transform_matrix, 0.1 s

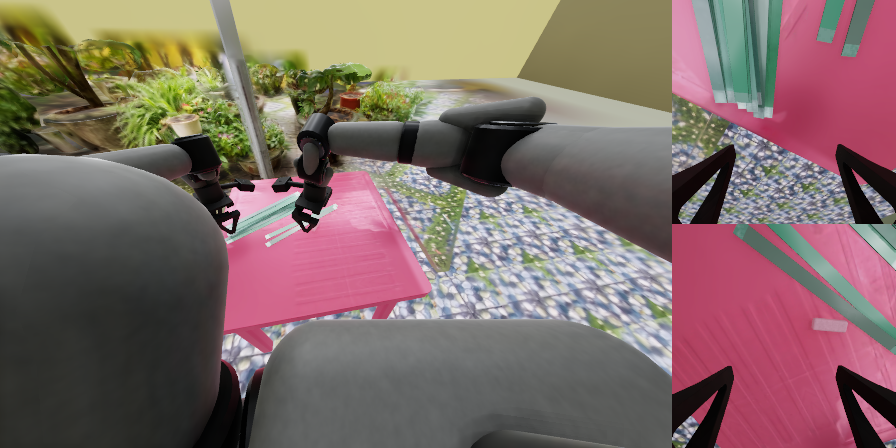R 458 128 113, 5 16 -99, 96 -28 1, 89. L 450 383 102, -4 4 -100, -70 -71 0, 89. Base. Camera 67 62 500, 69 -1 -73, 0 -100 1
right matrix: 0.270 0.961 0.052 0.458 0.948 -0.275 0.161 0.128 0.169 0.006 -0.986 0.113; gripper: 0.089
left matrix: 0.708 -0.705 -0.044 0.450 -0.703 -0.709 0.044 0.383 -0.062 0.000 -0.998 0.102; gripper: 0.089
base: 0.000 0.000 0.000

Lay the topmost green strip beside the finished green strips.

right matrix: 0.272 0.961 0.052 0.458 0.948 -0.277 0.160 0.128 0.168 0.005 -0.986 0.113
left matrix: 0.709 -0.704 -0.043 0.450 -0.702 -0.711 0.044 0.383 -0.062 -0.001 -0.998 0.102
base: 0.010 -0.001 -0.003
